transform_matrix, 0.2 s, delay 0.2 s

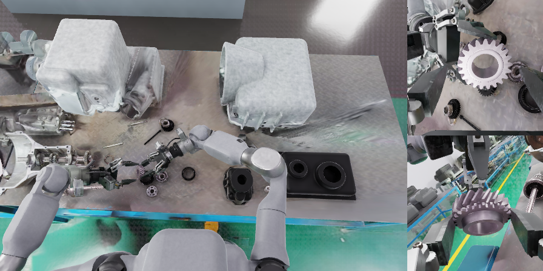R 357 248 201, -58 81 -5, 75 51 -43, 60. L 354 265 213, 26 -82 -51, -67 23 -71, 78. Camera 77 -33 1231, 41 2 -91, 4 -100 -1
right matrix: 0.323 0.749 -0.578 0.357 0.282 0.507 0.814 0.248 0.903 -0.426 -0.047 0.201; gripper: 0.060
left matrix: -0.696 -0.668 0.263 0.354 -0.529 0.230 -0.817 0.265 0.486 -0.707 -0.514 0.213; gripper: 0.078

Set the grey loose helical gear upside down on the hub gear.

right matrix: 0.322 0.749 -0.579 0.357 0.283 0.507 0.814 0.248 0.903 -0.426 -0.049 0.201; gripper: 0.018
left matrix: -0.692 -0.674 0.258 0.355 -0.530 0.232 -0.816 0.257 0.490 -0.702 -0.517 0.208; gripper: 0.074
